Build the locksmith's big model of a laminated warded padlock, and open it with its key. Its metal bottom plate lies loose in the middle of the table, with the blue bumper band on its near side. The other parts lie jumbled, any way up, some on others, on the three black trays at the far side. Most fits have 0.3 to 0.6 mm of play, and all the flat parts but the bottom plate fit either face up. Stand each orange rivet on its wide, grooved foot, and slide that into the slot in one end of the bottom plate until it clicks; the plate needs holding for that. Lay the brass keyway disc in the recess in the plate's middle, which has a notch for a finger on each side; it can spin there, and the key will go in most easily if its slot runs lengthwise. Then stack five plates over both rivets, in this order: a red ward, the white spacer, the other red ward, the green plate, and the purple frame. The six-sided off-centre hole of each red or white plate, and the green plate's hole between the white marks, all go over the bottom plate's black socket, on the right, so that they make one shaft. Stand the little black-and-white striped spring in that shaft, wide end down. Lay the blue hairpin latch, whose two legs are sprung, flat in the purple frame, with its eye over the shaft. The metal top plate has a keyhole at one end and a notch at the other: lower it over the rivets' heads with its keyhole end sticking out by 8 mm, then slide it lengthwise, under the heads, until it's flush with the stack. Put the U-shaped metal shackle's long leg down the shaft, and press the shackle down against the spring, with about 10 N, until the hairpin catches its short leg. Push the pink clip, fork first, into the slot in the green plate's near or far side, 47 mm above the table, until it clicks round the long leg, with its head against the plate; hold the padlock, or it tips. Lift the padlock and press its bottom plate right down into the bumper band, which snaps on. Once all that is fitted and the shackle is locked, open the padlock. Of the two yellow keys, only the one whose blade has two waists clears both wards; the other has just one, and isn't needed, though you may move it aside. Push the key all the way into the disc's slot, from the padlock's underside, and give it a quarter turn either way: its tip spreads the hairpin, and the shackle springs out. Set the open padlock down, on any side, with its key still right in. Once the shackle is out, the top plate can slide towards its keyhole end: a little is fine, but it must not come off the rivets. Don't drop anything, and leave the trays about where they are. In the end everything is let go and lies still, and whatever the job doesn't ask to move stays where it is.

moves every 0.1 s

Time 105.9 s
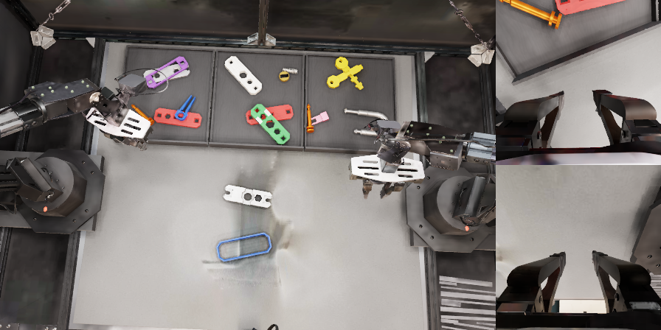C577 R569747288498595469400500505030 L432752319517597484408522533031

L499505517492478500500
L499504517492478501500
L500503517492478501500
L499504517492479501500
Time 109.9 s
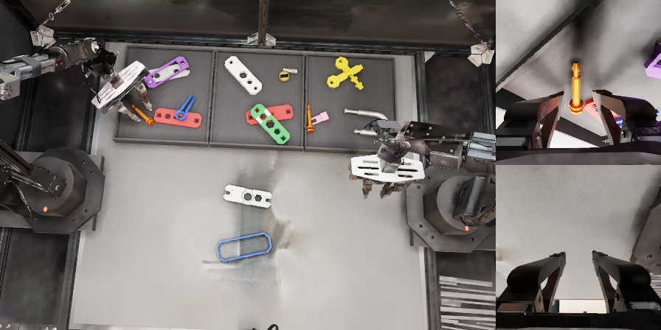C577 R569747288498595469400500505030 L432766343533589468432500427031

L499508494
L498507494
L498506494
L498505494
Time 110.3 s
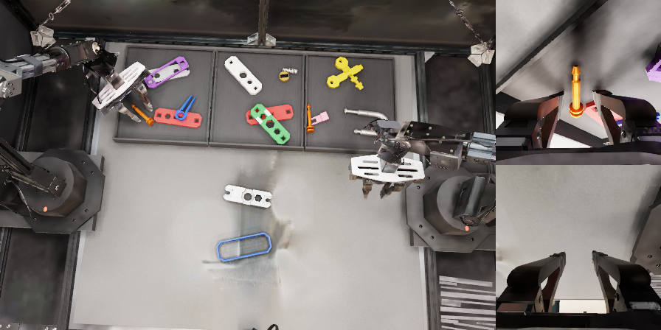C577 R569747288498595469400500505030 L432767343533589468432500427031

L499504494
L499504494
L499504494
L498504494
L499503495
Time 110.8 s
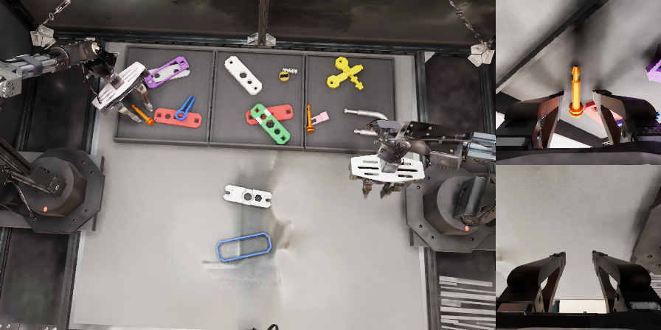C577 R569747288498595469400500505030 L432767343534589468432500427031

L499504495
L499502495499500500469
L499500495499501500469
L499500497499501501483
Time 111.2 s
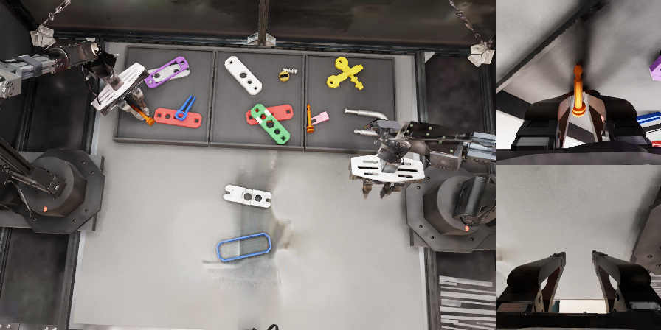C577 R569747288498595469400500505030 L432767342534588468432499427008

L499500497499501501493
L499501497500501501493
L499501498500501501493
L499501497
L499501498
L499500498
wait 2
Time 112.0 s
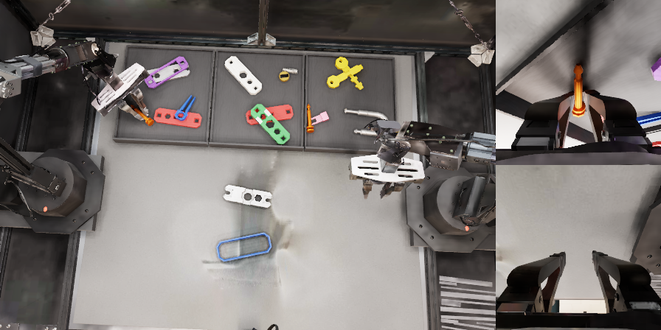C577 R569747288498595469400500505030 L432767342534588467432499427008

hold
hold
R496501501504495500500 L500486499501501501493
R492502501508490501500 L501470498502502501493
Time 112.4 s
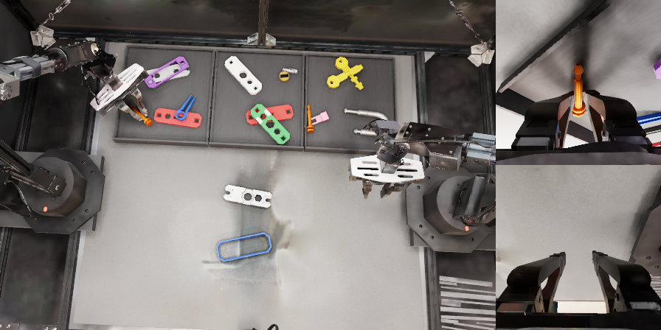C577 R569747288500596471400500501030 L431765341532589467431497427008

R489501500509489502500 L502465499503502501493
R486501501511488503500 L505468501508506504493
R484502502513486504500 L507473502512510507493
R482503502515484505500 L512476498514515509493
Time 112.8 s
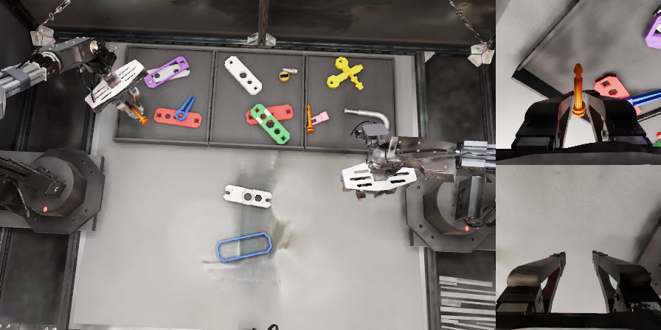C577 R565748288502599485401499485030 L431756339522593472426498433008

R480503502515484505500 L515479496515516509493
R479502502515484506500 L517483494514517509493
R479503502516484507500 L517487493513517509493
R477503502516484508522 L519491492512517509493
